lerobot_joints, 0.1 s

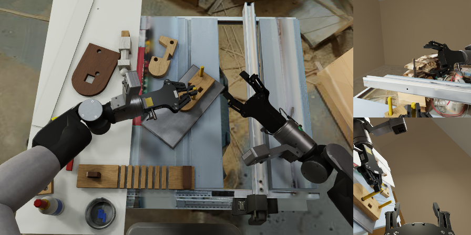R joints 14 53 -38 -99 -13 -20 -7, 506 -106 168, 71 70 8, 29 -39 87, 69. L joints -62 34 100 -62 -77 -31 -38, 533 -4 81, 32 -95 -7, -95 -32 1, 9. Camera 172 32 909, 33 0 -95, 1 -100 0
{"right_j1.pos": 13.9, "right_j2.pos": 53.2, "right_j3.pos": -37.9, "right_j4.pos": -99.4, "right_j5.pos": -13.4, "right_j6.pos": -19.9, "right_j7.pos": -7.2, "right_grip.pos": 99, "left_j1.pos": -61.6, "left_j2.pos": 34.2, "left_j3.pos": 99.9, "left_j4.pos": -61.9, "left_j5.pos": -77.5, "left_j6.pos": -30.6, "left_j7.pos": -38.2, "left_grip.pos": 13}

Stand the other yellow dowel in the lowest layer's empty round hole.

{"right_j1.pos": 13.9, "right_j2.pos": 53.2, "right_j3.pos": -37.9, "right_j4.pos": -99.4, "right_j5.pos": -13.4, "right_j6.pos": -19.9, "right_j7.pos": -7.2, "right_grip.pos": 100, "left_j1.pos": -61.0, "left_j2.pos": 33.7, "left_j3.pos": 99.9, "left_j4.pos": -61.0, "left_j5.pos": -77.5, "left_j6.pos": -31.0, "left_j7.pos": -38.6, "left_grip.pos": 0}
